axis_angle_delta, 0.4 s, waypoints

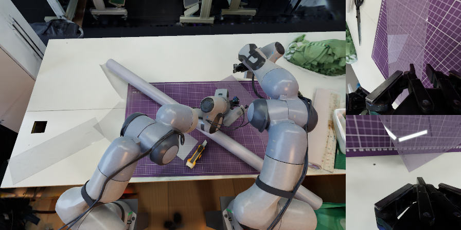R 813 -388 60, 32 33 -89, -12 94 31, 0. L 559 -344 49, 35 -61 -71, -38 60 -71, 29. Camera 8 32 1056, 45 -1 -89, -3 -100 0

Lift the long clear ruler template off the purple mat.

right position: 0.2 0.1 0.0; rotation: 0.92 -0.31 -0.25 1.0
left position: 0.4 -0.4 0.9; rotation: -0.25 -0.71 -0.66 2.1; gripper: 2.8
